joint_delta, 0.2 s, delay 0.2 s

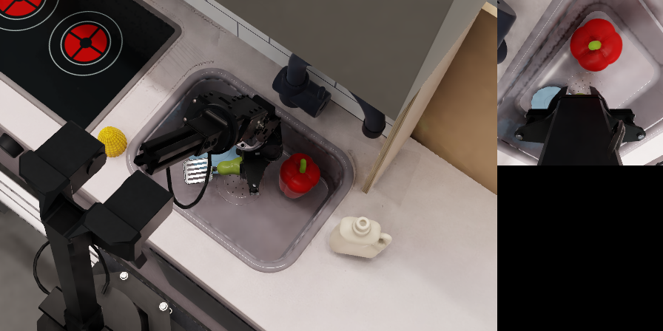R joints 0 13 36 0 37 48, 278 -1 -7, 1 1 -100, -75 -66 -1, 24. Camera 25 -187 847, 27 21 -94, 60 -80 0

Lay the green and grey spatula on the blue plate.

R516503493477501606476
